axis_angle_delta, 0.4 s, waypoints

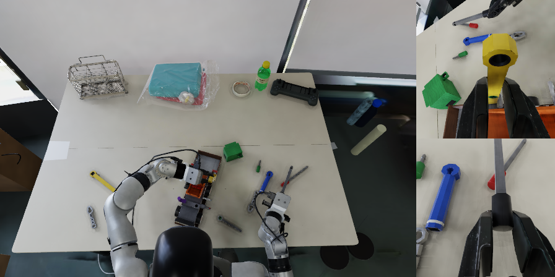R 261 -315 34, 75 -44 -50, -47 -88 7, 18. L 314 -58 121, -8 -89 -45, -86 29 -43, 14. Camera -5 -37 995, 48 -2 -88, -3 -100 1

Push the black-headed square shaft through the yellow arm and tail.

right position: 1.2 2.9 0.5; rotation: -0.23 -0.09 0.97 34.4; gripper: 0.0
left position: 0.0 0.0 0.0; rotation: 0.57 0.70 0.43 0.1; gripper: 0.0
